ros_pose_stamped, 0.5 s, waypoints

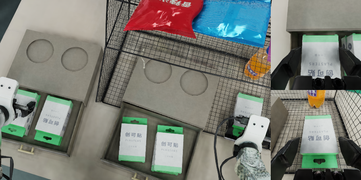R 392 -221 31, 84 -3 -54, -4 -100 0, 81. L 285 405 47, 61 1 -79, 0 -100 -1, 71. Camera 73 16 934, 34 9 -94, 26 -97 0
right_pose: {position: {x: 0.3918, y: -0.2211, z: 0.0311}, orientation: {x: 0.877, y: -0.017, z: 0.481, w: 0.008}}
right_gripper: {position: 0.0814}
left_pose: {position: {x: 0.2845, y: 0.4049, z: 0.0471}, orientation: {x: -0.947, y: 0.000, z: -0.322, w: 0.004}}
left_gripper: {position: 0.0714}

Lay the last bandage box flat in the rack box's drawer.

right_pose: {position: {x: 0.3980, y: -0.2215, z: 0.0224}, orientation: {x: 0.876, y: -0.012, z: 0.482, w: 0.011}}
right_gripper: {position: 0.0820}
left_pose: {position: {x: 0.2845, y: 0.4047, z: 0.0470}, orientation: {x: -0.947, y: 0.000, z: -0.322, w: 0.004}}
left_gripper: {position: 0.0658}
